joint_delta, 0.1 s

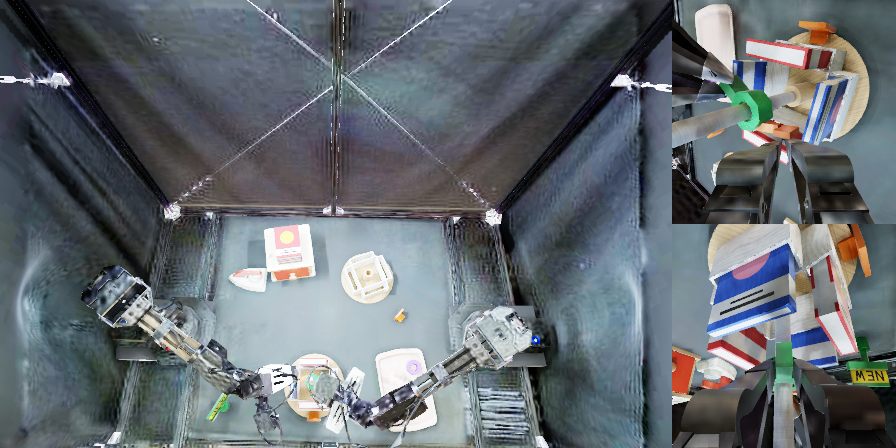R joints 32 17 2 -44 55 81, -171 15 163, 30 58 -76, -89 46 1, 12. L joints -33 -6 32 36 44 23, -136 100 159, 11 -56 -82, -16 81 -57, 0. Camera -224 9 1256, 44 -1 -90, 1 -100 2

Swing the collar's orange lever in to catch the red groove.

R500500500500500500488 L475511485505504482500
